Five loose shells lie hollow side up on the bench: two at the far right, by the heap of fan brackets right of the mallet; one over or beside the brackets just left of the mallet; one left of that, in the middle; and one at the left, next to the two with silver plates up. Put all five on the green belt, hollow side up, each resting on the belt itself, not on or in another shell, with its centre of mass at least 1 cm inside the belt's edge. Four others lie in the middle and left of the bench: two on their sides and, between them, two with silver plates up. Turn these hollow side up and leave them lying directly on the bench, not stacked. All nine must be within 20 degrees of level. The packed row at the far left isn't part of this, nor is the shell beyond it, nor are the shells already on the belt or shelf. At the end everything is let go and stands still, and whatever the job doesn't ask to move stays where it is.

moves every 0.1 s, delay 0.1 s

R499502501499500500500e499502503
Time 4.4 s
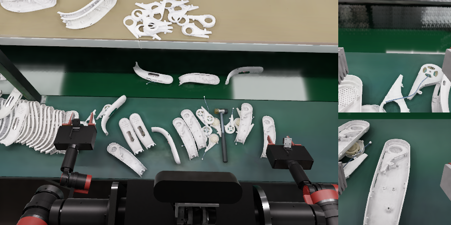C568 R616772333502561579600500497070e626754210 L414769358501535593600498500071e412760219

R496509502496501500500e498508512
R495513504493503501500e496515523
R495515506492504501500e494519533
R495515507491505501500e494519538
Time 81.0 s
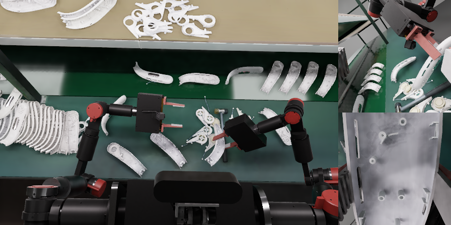C568 R558766324439579492574552457049e638753290 L516735343599498490492554416070e422763288

R607530505511492460490e551460508
R597516503507496466490e542465501
R576507501504498475490e530473499
R545502500502499485490e518484498
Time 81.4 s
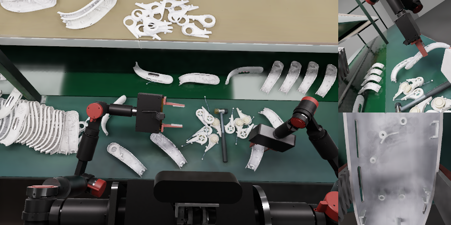C568 R595778324487599499595512470049e657738294 L516735343599498490492554416070e422763288

R517500500500500494490e506493500
R503499500
hold
hold
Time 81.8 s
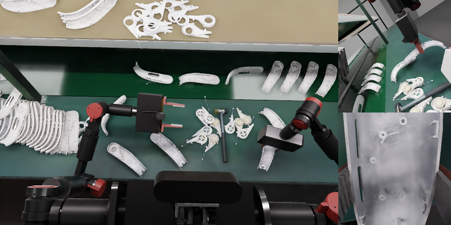C568 R607778324500600500596500472049e661734293 L516735343599498490492554416070e422763288

hold
R500507500
R500512500
R500514500
R500514500
R500514500e498510490
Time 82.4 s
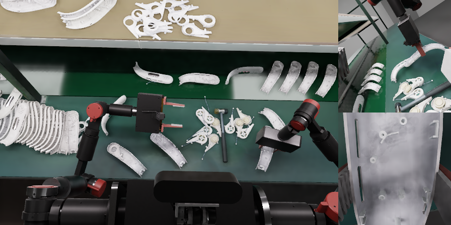C568 R607782324500600500596500472049e661735292 L516735343599498490492554416070e422763288

R500514500e498511489
R500515499
R500513499
R500508500
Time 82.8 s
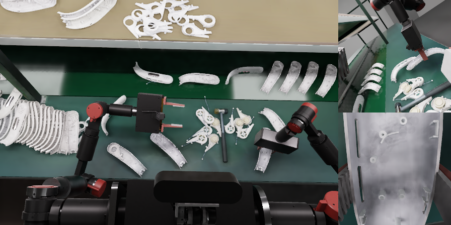C568 R607788324500600500596500472049e661738288 L516735343599498490492554416070e422763288

R500505500
R500503500500500500517
R500501500500500500517
R500500500500500500514
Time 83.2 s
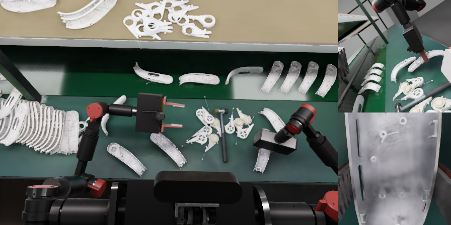C568 R607790324500600500596500472057e661739287 L516735343599498490492554416070e422763288

hold
hold
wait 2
R500480500
R500460500
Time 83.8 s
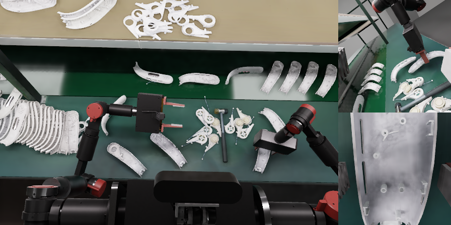C568 R607789324500600499596499472066e661738288 L516735343599498490492554416070e422763288

R508453489
R517455476
R513475484
R504494497e499502498
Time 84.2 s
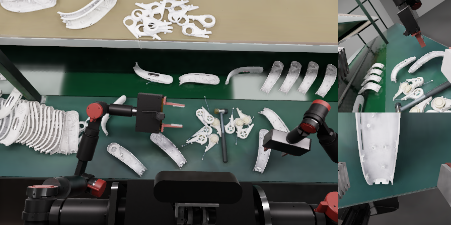C568 R611772318500600500596500472066e662734291 L516735343599498490492554416070e422763288

Re497504499
hold
hold
hold
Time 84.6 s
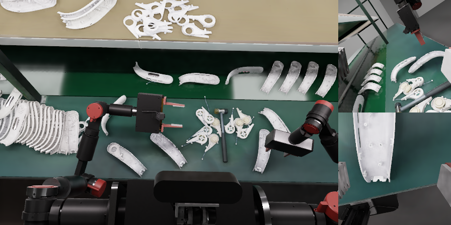C568 R611771318500600500596500472066e662734291 L516735343599498490492554416070e422763288

L498503498500501502500e496500501
L492514490500504507500e484498505
L483529481499507515500e468495509
L472542475499510522500e454489513
L459551472498511528500e445483516
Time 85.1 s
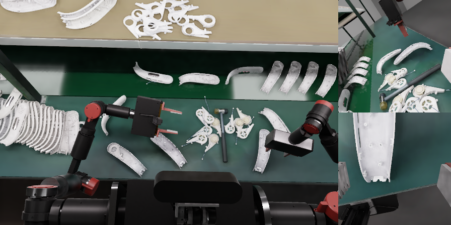C568 R611771318500600500596500472066e662734291 L511744337597513482477551417070e413761291

L445556471496510532500e440476515
L433557472495508534500e439471512
L425552474495506534500e442466509
L423542477495504532500e448465506
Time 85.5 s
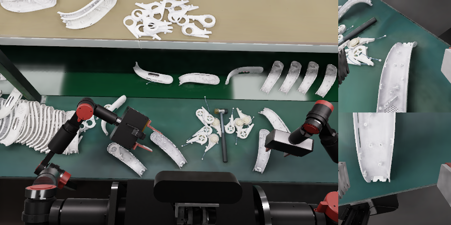C568 R611771318500600500596500472066e662734291 L487767325578554467447527420070e389751297

L429531482495502527500e457467503
L443521487496501521500e468473501
L465511492498500513500e481483500
L486504497499500505500e492493499
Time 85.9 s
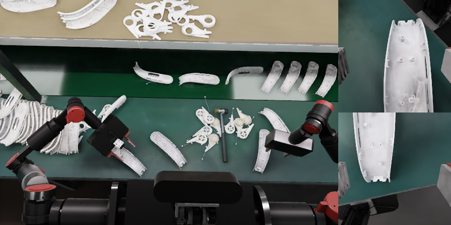C568 R611771318500600500596500472066e662734291 L460779318553575461439502421070e373739299

L497501499
hold
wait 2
L500506499
L501512498
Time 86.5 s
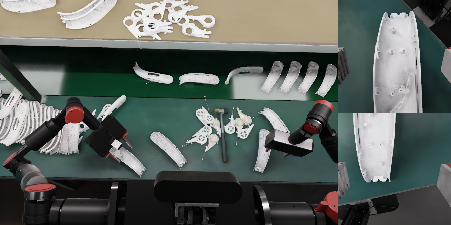C568 R611771318500600500596500472066e662734291 L459780318551577461439500421070e372738299

L501514497
L501512498
L500512499
L500513500
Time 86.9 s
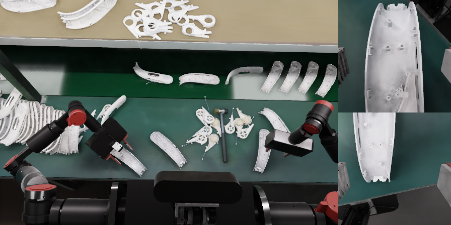C568 R611771318500600500596500472066e662734291 L459785317551577461439500421070e372739297

L500514500
L500514500
L500512499
L500506500500500500460
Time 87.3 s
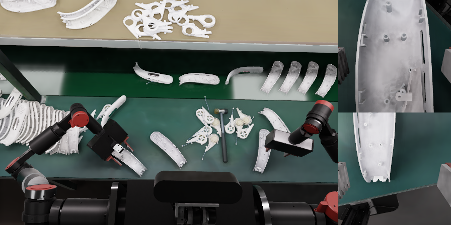C568 R611771318500600500596500472066e662734291 L459790317551577461439500421070e373741296

L500501500500500500460
L501500500500500500460
L500500500500500500460
L500500500500500500460
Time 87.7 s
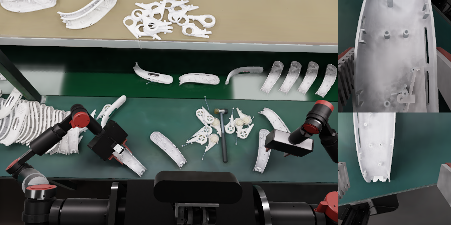C568 R611771318500600500596500472066e662734291 L459792317551577460439499421050e373742295

L500500500500500500460
L500476500
L500452500
L495448515
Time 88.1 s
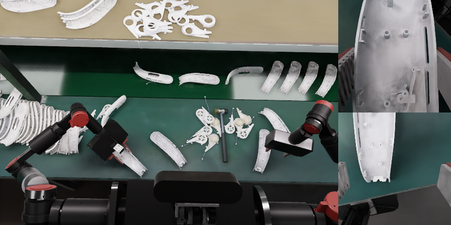C568 R611771318500600500596500472066e662734291 L459785316551576460439499421050e373740298

L490453529
L486460540
L485466545
L492481527
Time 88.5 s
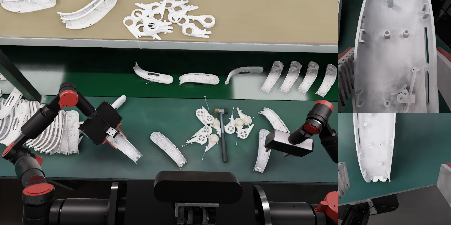C568 R611771318500600500596500472066e662734291 L454767329550577460439499421050e373730307

L498494507
hold
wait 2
L502501507500496500490e500500500
L506506529500486500490e502501501
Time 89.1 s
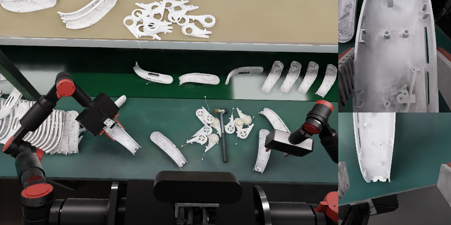C568 R611771318500600500596500472066e662734291 L453764334551577461439500420050e374727311

L507513556499474501490e504501503
L503518580499465501490e507501505
L493523597500458501490e508501506
L479527605500454501490e508501506
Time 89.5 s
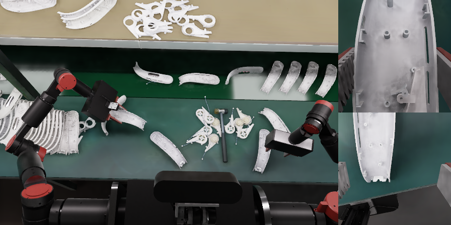C568 R611771318500600500596500472066e662734291 L455771360562577484478497402050e376728312

L464529604500454501490e509500507
L453529595501456501490e510500507
L447527581502461501490e509500506
L448524562502468501490e508500506
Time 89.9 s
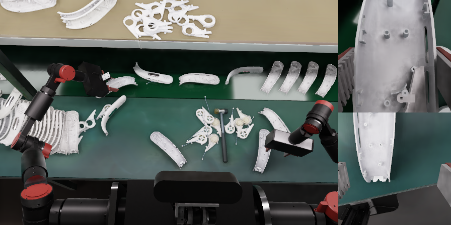C568 R611771318500600500596500472066e662734291 L440783403557578526544498410050e380728315

L458518543502476501490e506500504
L474510524501486501490e504500503
L490503509500495500490e502499502
L499500502
